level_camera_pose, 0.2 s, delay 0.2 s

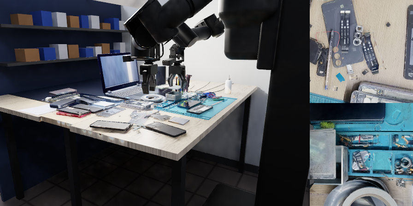R 125 257 1343, 0 100 0, -84 0 55, 63. L -27 226 1084, 0 100 0, 41 0 91, 59. Camera 352, 0 26 97, 100 0 0
R531564586500600500416500555063 L493557521500600500541500591059

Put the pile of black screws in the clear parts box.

R542559583500600500416501554059 L481563520500600500545500589038
